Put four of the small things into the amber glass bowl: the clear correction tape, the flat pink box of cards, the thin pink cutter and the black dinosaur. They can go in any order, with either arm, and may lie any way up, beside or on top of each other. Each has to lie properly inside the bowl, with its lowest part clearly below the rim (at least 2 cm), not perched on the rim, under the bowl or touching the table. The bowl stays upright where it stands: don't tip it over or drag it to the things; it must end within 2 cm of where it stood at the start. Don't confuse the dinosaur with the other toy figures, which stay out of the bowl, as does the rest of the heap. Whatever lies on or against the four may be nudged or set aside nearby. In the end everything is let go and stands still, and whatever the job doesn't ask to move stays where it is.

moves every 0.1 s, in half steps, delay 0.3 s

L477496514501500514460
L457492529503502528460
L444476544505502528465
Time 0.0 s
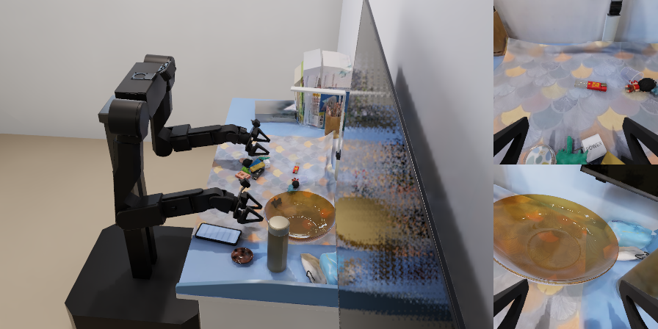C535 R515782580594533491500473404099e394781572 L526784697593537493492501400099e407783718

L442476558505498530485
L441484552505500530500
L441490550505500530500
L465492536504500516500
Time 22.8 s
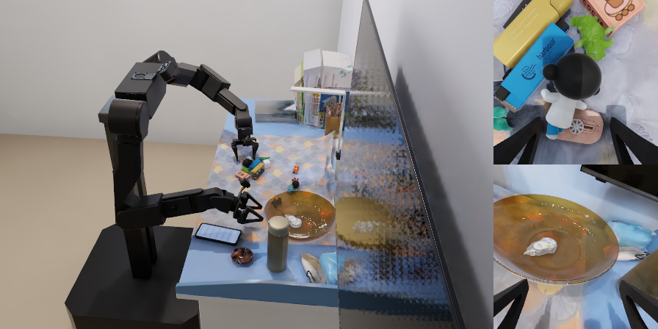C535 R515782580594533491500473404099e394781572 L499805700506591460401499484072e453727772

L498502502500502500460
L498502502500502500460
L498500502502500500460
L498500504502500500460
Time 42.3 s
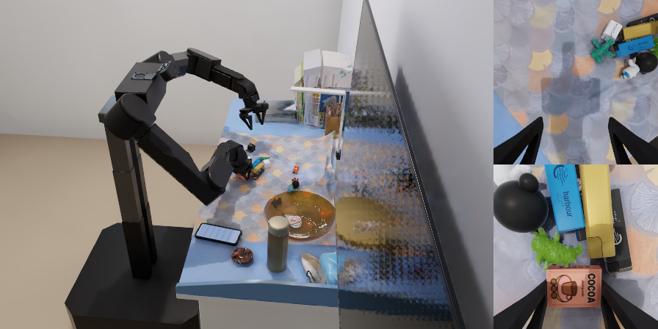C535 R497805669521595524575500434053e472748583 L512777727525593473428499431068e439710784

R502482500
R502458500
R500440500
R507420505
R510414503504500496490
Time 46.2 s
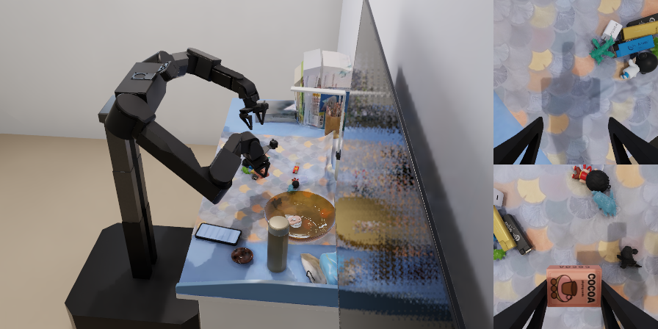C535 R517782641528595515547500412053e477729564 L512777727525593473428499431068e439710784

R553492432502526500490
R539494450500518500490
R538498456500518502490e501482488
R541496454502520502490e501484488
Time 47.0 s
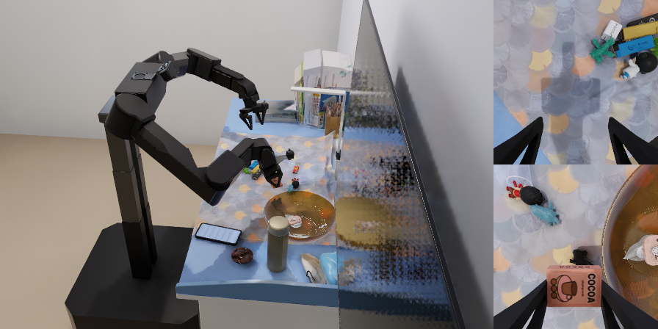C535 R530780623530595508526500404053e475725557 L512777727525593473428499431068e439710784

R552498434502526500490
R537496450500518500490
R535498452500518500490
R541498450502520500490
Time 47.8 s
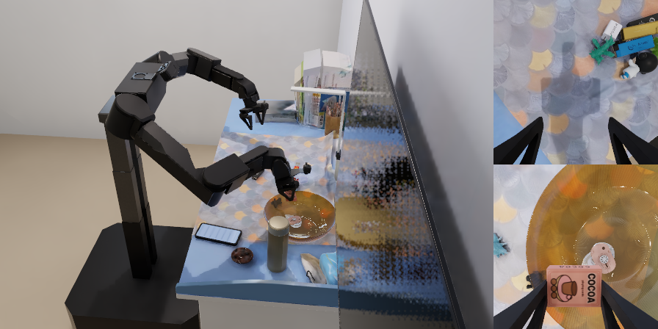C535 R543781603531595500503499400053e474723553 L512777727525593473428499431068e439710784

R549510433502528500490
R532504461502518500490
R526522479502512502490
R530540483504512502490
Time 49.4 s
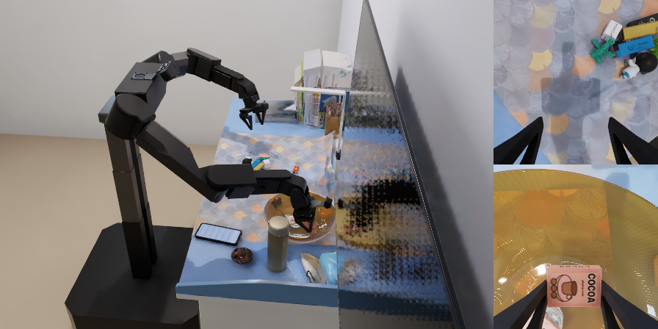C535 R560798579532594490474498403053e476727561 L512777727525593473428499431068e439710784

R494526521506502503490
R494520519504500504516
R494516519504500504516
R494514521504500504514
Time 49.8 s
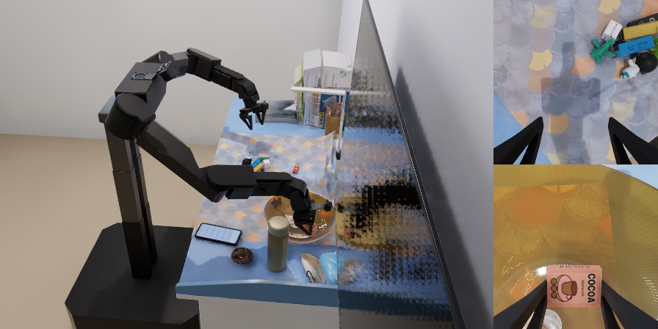C535 R560801579532594490473498404053e477728562 L512777727525593473428499431068e439710784

R494514521
R494514521e497518512
R494512517e497516508
R497510506
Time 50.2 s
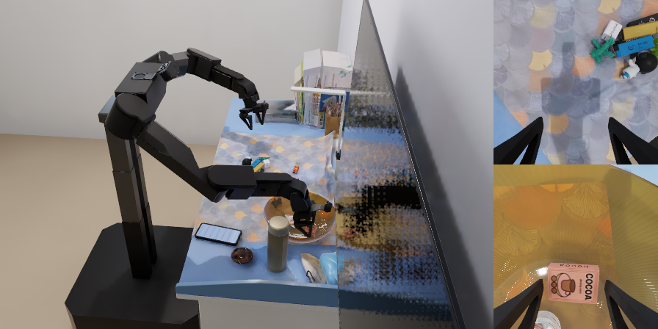C535 R560801579532594490473499404067e477729563 L512777727525593473428499431068e439710784

hold
hold
R502498504
R500498504
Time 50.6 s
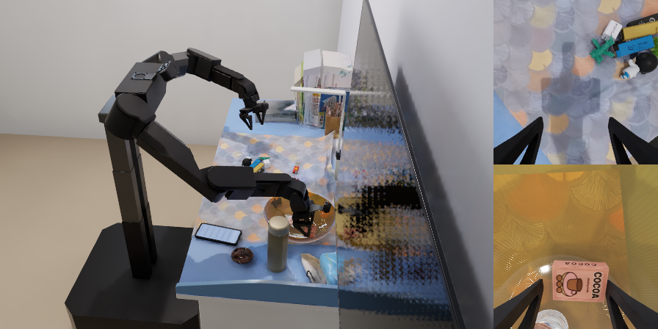C535 R559803581530595492473500404067e476731564 L512777727525593473428499431068e439710784

hold
hold
hold
hold
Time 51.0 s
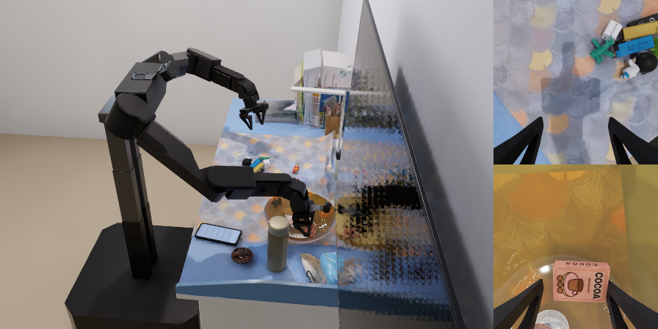C535 R559803581530595492473500404067e476731564 L512777727525593473428499431068e439710784

hold
R500474498
R500446498
R501406506499498492507
R502378498495498486507
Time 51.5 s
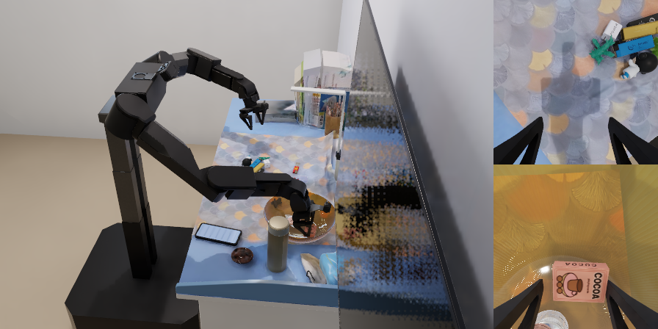C535 R558803581529595492473500404067e476730563 L512777727525593473428499431068e439710784

R483388526494496481500
R458416561494494477500
R444458582496490480500e478526484
R439492575496490484500e479538496
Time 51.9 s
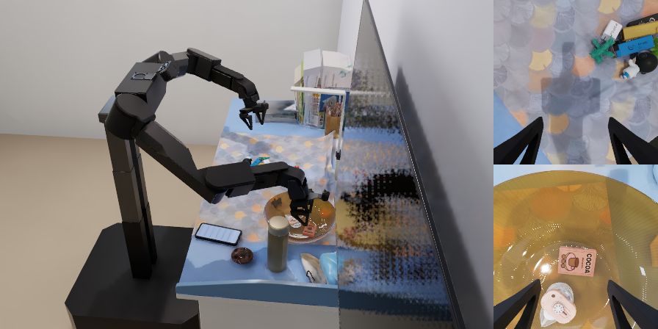C535 R557788583532594490469500405072e475727558 L512777727525593473428499431068e439710784

R438510565499494488500
R466498542497494490500
R466496546497494490500
R459500546495498486500
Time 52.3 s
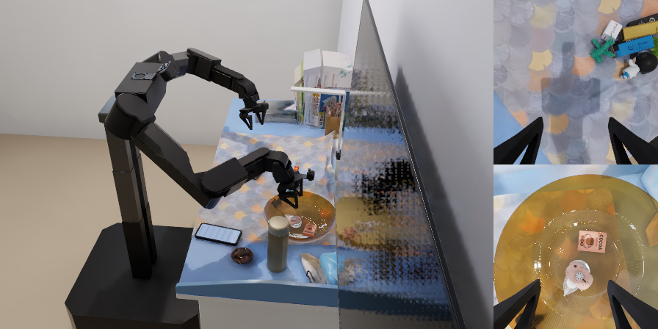C535 R547779594545588486470500405072e472730555 L512777727525593473428499431068e439710784

R443508574497492488500
R460508560499490494500
R464504556499492492500
R459500548495498486500
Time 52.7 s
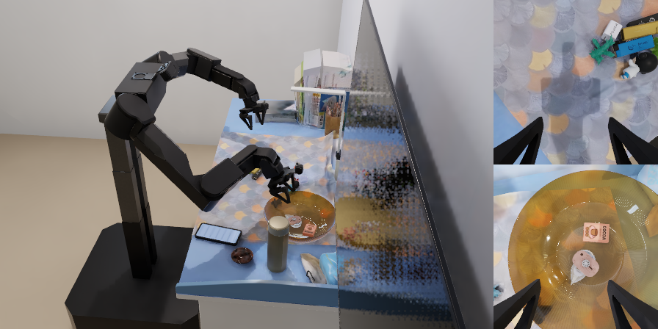C535 R541778601553583482468500405072e471733556 L512777727525593473428499431068e439710784

R443508572495492488500
R460508560499490494500e497530532
R463514552500496496500e496536535
R456528543499508494500
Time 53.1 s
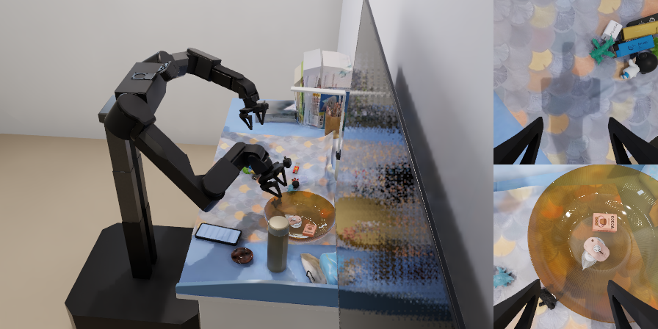C535 R534778609560578480468500405072e471737561 L512777727525593473428499431068e439710784

R450532563495502492500
R459568548498510504500
R484576518501518508500
R500560500498520504500e454562545
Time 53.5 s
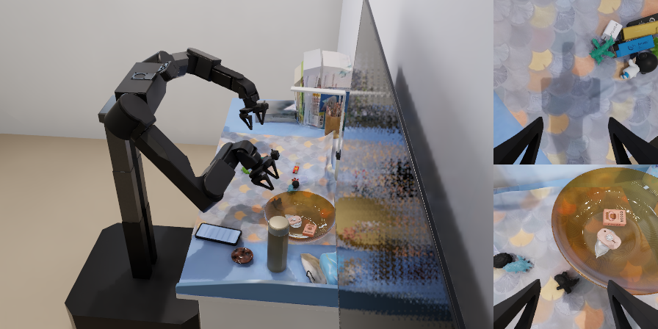C535 R526777620567571479469501405072e469745569 L512777727525593473428499431068e439710784

R498548502500516504500e452558541
R492538505503510506500
R502526496500506504500
R513520489
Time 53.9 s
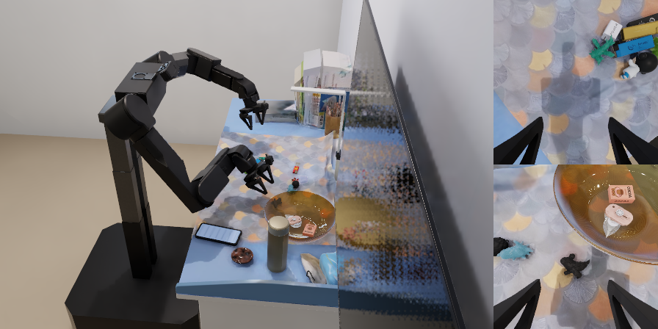C535 R523788625565571472460500408072e462758579 L512777727525593473428499431068e439710784

R513520493500506502500e464532524
R504524498500506504500e457538531
R498528498505506506500
R505520493500504504500
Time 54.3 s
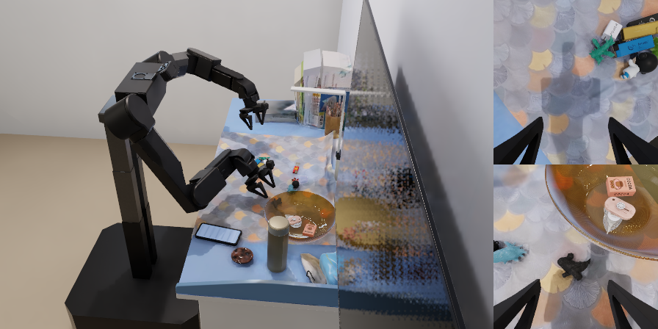C535 R525792624564571470457500410072e457764583 L512777727525593473428499431068e439710784

R509516491
R508516495500504502500e478518522
R504510500e480516520
R492514503504504504500
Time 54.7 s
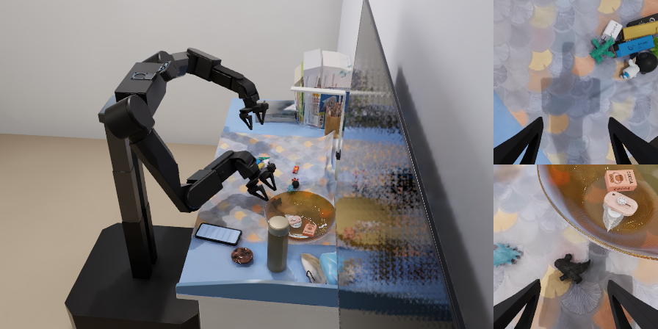C535 R526795623562572468455500411072e452768587 L512777727525593473428499431068e439710784

R498508502
R498506502
R498506502
R498506502
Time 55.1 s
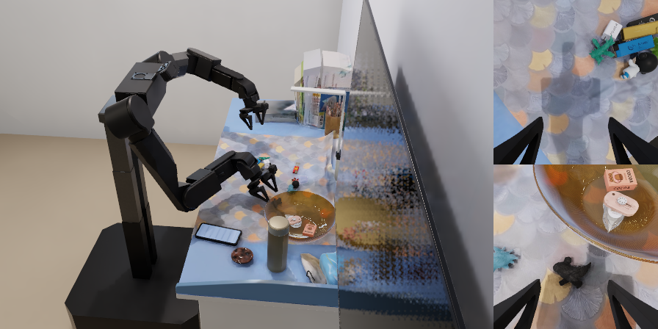C535 R527796623562572468453501412072e449770590 L512777727525593473428499431068e439710784

R498504500
hold
hold
hold
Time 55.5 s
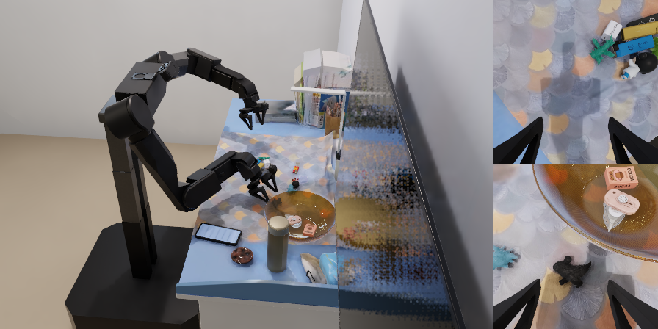C535 R526797623561572468453501412072e449770590 L512777727525593473428499431068e439710784

R512514495
R519524494
R517522490
R512520497
R510516497
R508516497500500502500
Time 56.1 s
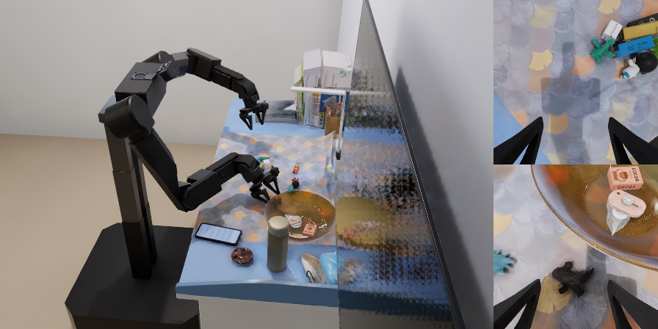C535 R529799622562572468454500411072e449770590 L512777727525593473428499431068e439710784

R508514497
R504508500
R504508500
R508508499
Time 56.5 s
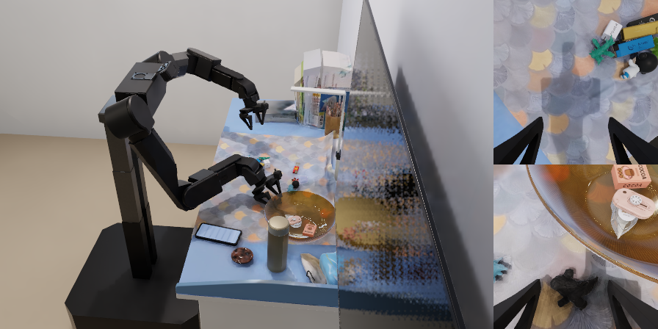C535 R532802621562572468454500411072e449771591 L512777727525593473428499431068e439710784

R506510497
R502506500
hold
hold
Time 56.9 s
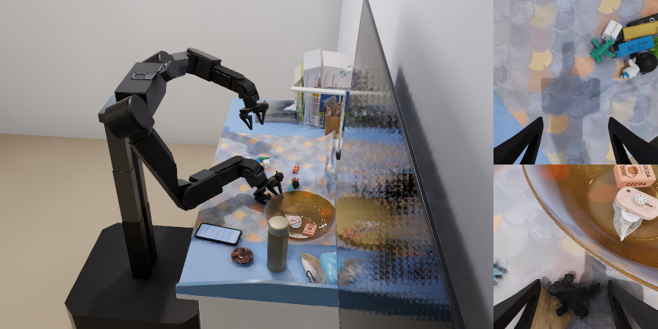C535 R533804620562572468454500411072e449771592 L512777727525593473428499431068e439710784

hold
hold
hold
hold
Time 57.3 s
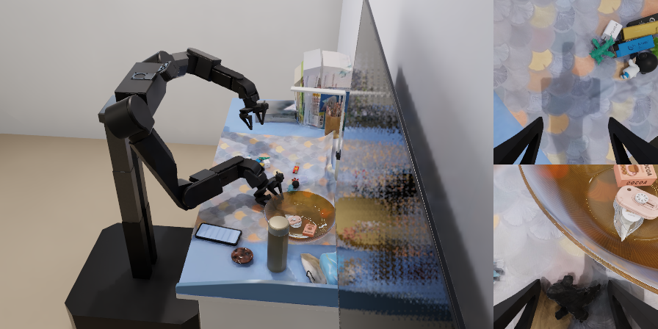C535 R533804620561572468454500411072e449771592 L512777727525593473428499431068e439710784

R500500500500500500460
R500500500500500500460
R500500500500500500460
R500500500500500500460
R500500500500500500460
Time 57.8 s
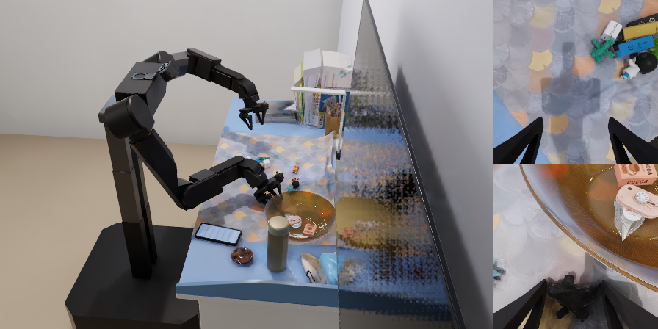C535 R533805621561572468454500411054e449771592 L512777727525593473428499431068e439710784

R500500500500500500460
R497482508
R492464517
R494442525
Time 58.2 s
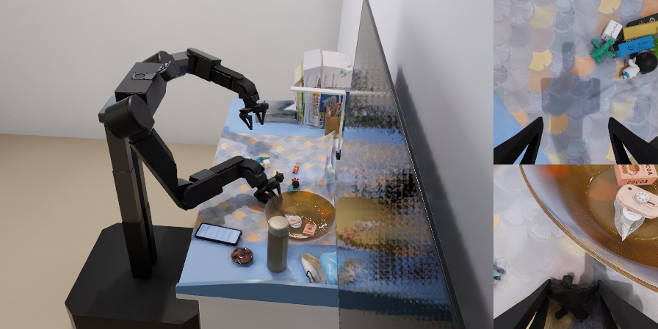C535 R533805621561572468454500411049e449771592 L512777727525593473428499431068e439710784

R499428528499496494490
R512414517499496490490
R511416509497496490490
R510422495495498492490e513490491
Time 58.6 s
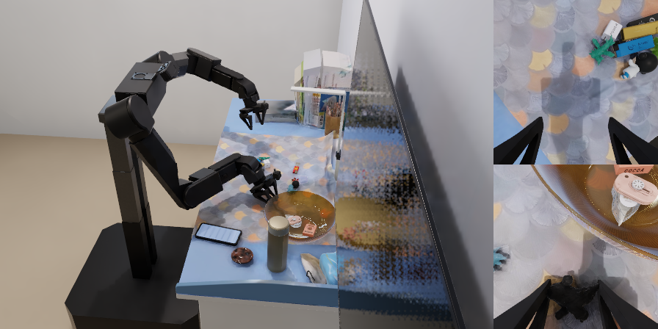C535 R528802624557576468452499412049e450770593 L512777727525593473428499431068e439710784

R511424487495498492490e502498496
R505456491504502496490
R504476502501498494490
R504486502
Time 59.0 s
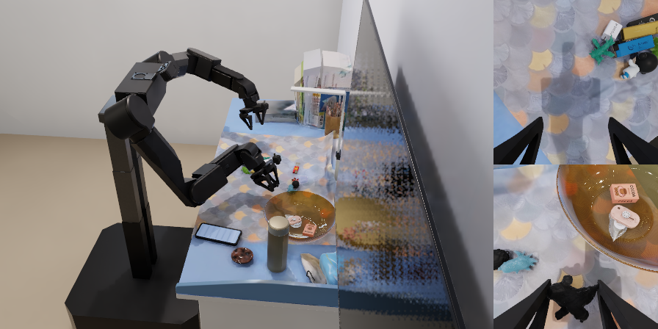C535 R529787626559574467454498411049e456766592 L512777727525593473428499431068e439710784

R502488502
R502488502
R502488500
R504490500
R502494498
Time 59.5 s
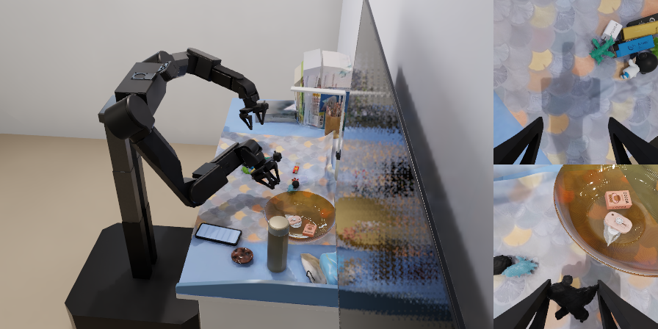C535 R530784626560573467453499412049e455766592 L512777727525593473428499431068e439710784

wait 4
R515488486500490504490
R529474473501482508490
R550466443498478504490
R561472431501472506490
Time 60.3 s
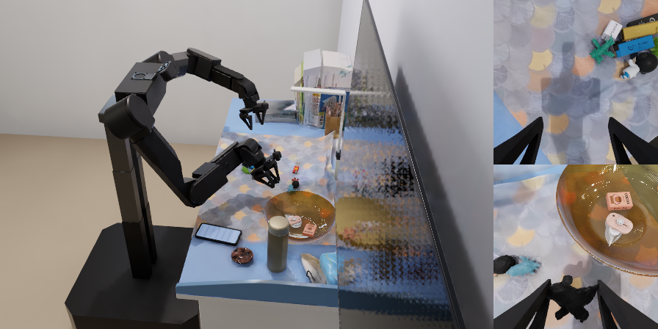C535 R530783627560574470456500410049e456766590 L512777727525593473428499431068e439710784

R537484448498486502490
R537486448498488504490
R548494457501472510490
R541486448498488502490
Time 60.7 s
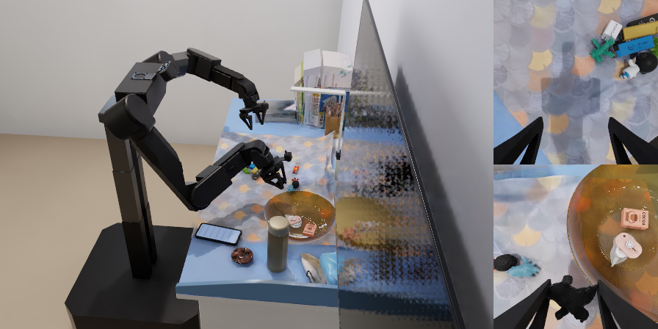C535 R538780620559579483474498403049e459761580 L512777727525593473428499431068e439710784

R543492427496492504490
R547506445497474512490
R560508421497476512490
R565510407497480512490
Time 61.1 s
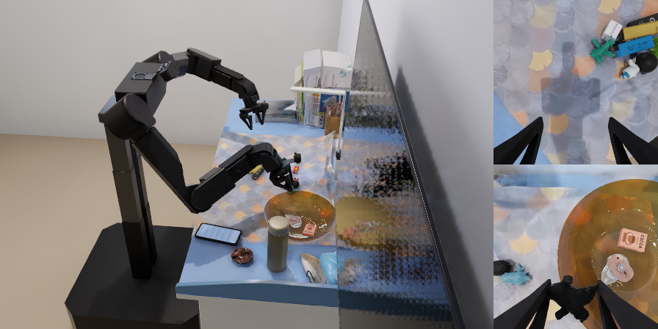C535 R544778616558582494491499400049e461756572 L512777727525593473428499431068e439710784

R537518432497492510490
R530536443497496508490
R534552454499484510490
R531550445497492512490
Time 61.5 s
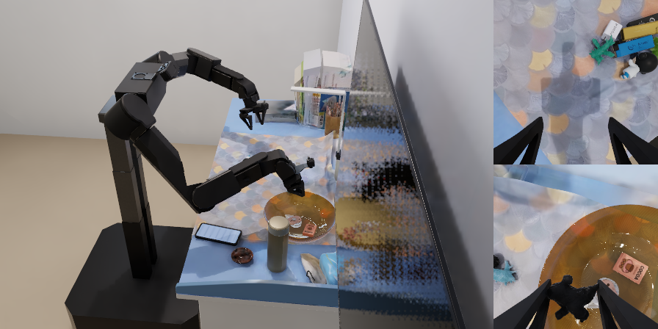C535 R554780607551586506513499401049e464749564 L512777727525593473428499431068e439710784

R523550445497500508490
R512554463
R505554469499502506490
R502546484499500506490
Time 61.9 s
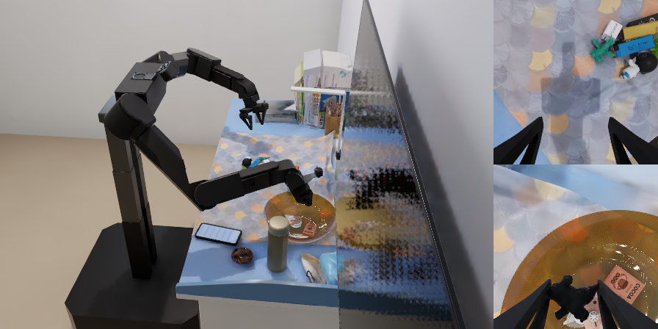C535 R559787602547587512524500403049e466746563 L512777727525593473428499431068e439710784

R501538488
R501530494
R502524502
R501522506500498504490
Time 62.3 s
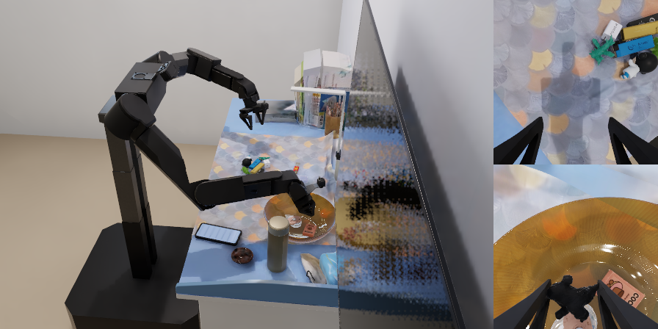C535 R561795597546588511524500403049e466745563 L512777727525593473428499431068e439710784

R501522506
R502520504
R502520504
R503512506
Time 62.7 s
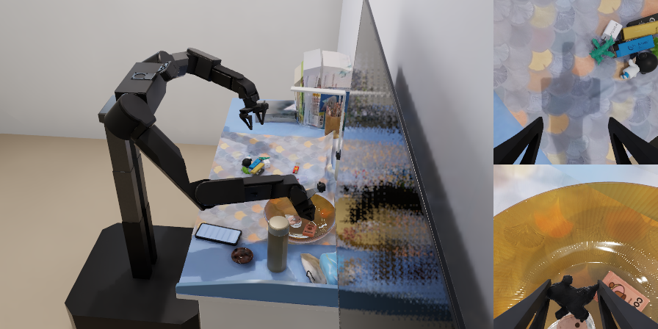C535 R561799596545589511524500403049e467745563 L512777727525593473428499431068e439710784

R503506508500498502516
R503502508500498502516
R503502506500500500514
R503504508
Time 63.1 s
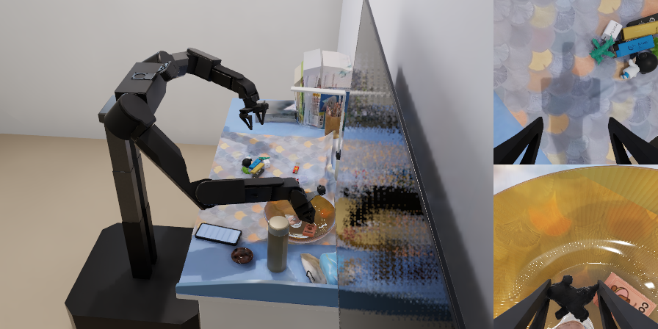C535 R561801596545589511524500403049e467745564 L512777727525593473428499431068e439710784

R501504508
R501504506
hold
hold
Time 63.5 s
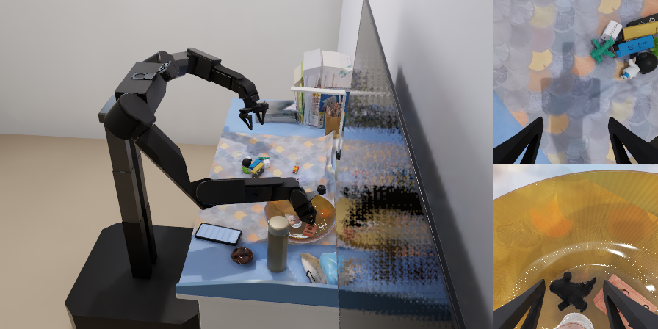C535 R561801596545589512525500403063e467745564 L512777727525593473428499431068e439710784

hold
hold
hold
R500468500
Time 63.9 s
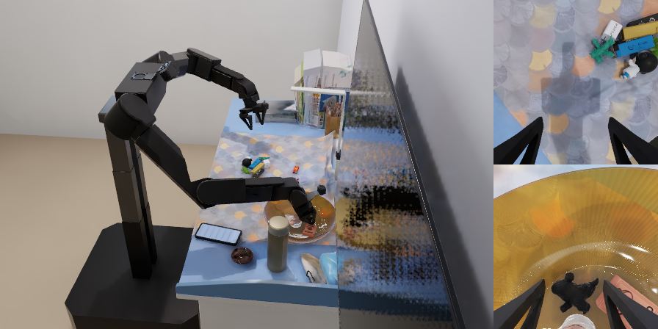C535 R561802597544589512525500403063e468745564 L512777727525593473428499431068e439710784

R498440500
R494396501
R487370491499500494500
R456382478499500492500
R426404485501500490500
R413446491501498492500
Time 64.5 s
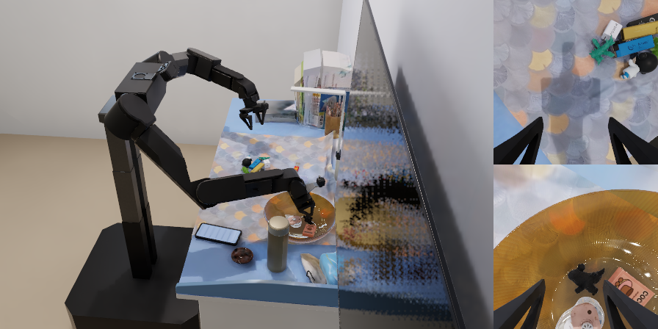C535 R558792599540591511525501403063e467745562 L512777727525593473428499431068e439710784

R411484493
R419488490
R446484485e463496456
R446484483e465488453
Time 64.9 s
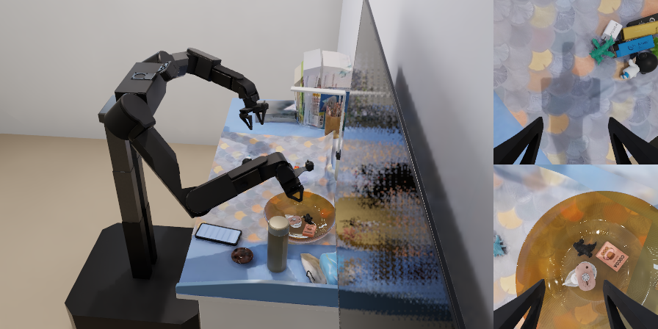C535 R546776599543590512525501403063e459746553 L512777727525593473428499431068e439710784

R434492483
R433486489
R435500495
R463498488e480480464
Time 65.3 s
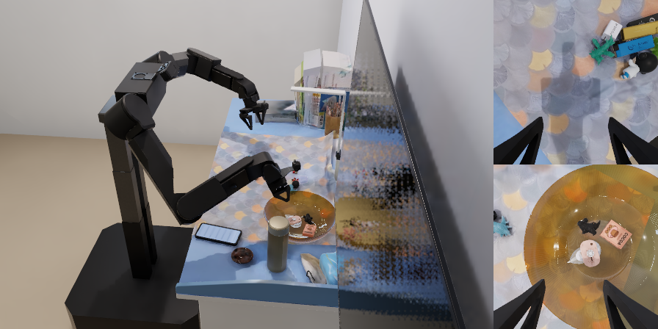C535 R535774597544589512524501403063e452747547 L512777727525593473428499431068e439710784

R472494485e488470461
R468494481
R473488489
R473494493
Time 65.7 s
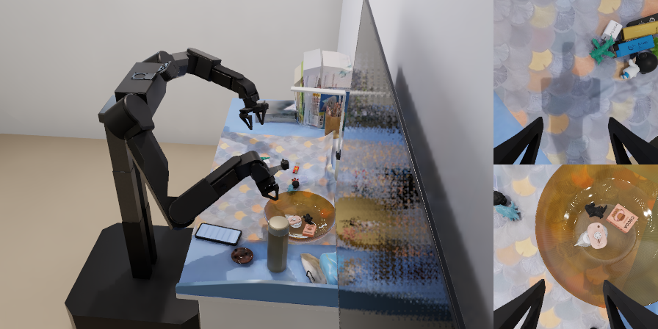C535 R525775598543589512524502403063e447748542 L512777727525593473428499431068e439710784

R475498489e491472471
R472504485e493466467
R476498482
R483486490
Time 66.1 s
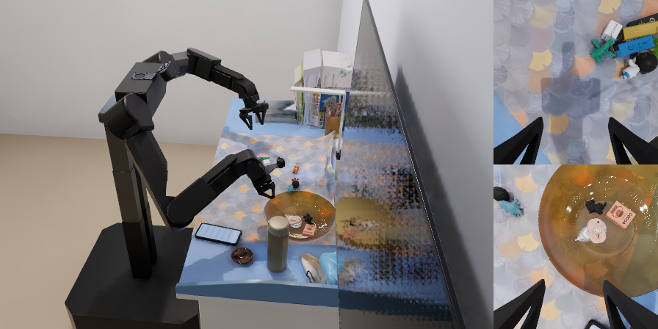C535 R522773598545589513524502403063e446745539 L512777727525593473428499431068e439710784

R483492492
R487496489e494478481
R491500487e496478482
R494494484
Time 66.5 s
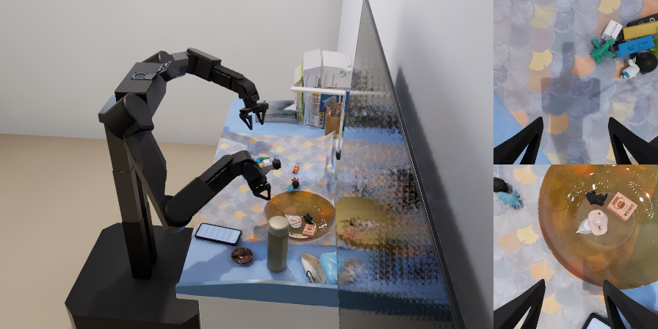C535 R519773598544589512525501403063e446742536 L512777727525593473428499431068e439710784

R497492488
R495494488
R495494488
R497496490
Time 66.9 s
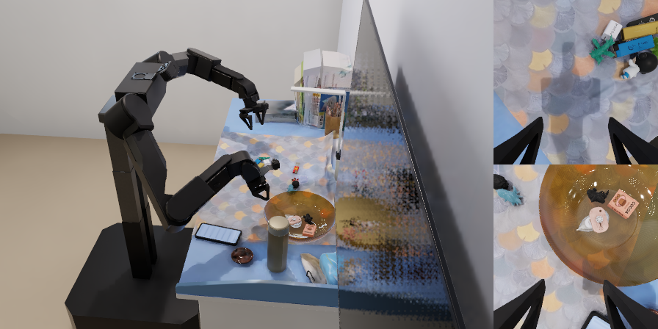C535 R517774598544589512525501403063e446740535 L512777727525593473428499431068e439710784

R499498494
hold
hold
hold
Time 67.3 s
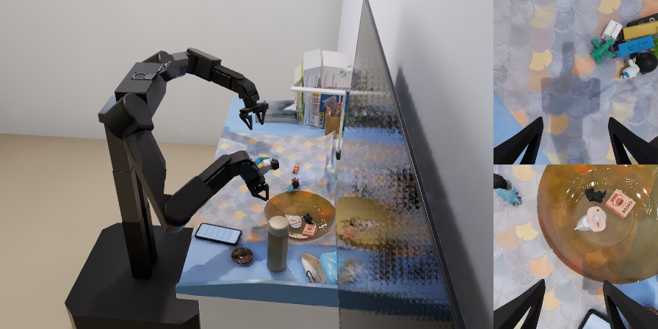C535 R517773597544589511525500403063e446739534 L512777727525593473428499431068e439710784

hold
hold
hold
hold
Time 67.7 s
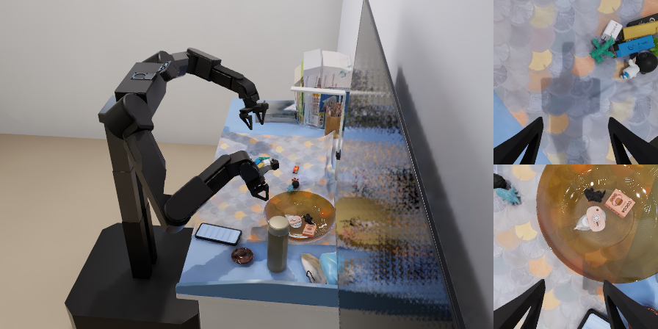C535 R517773596544589511525500403063e446739534 L512777727525593473428499431068e439710784

hold
hold
hold
hold
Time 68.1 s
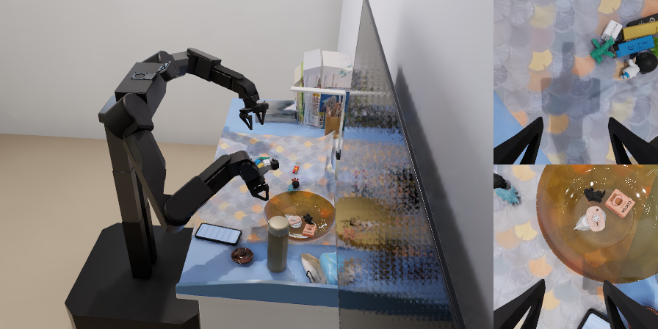C535 R517773596544589511525500403063e446739534 L512777727525593473428499431068e439710784

hold
hold
hold
hold
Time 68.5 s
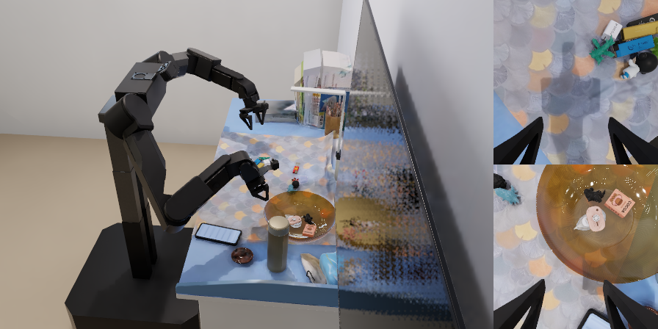C535 R517773596544589511525500403063e446739534 L512777727525593473428499431068e439710784

done
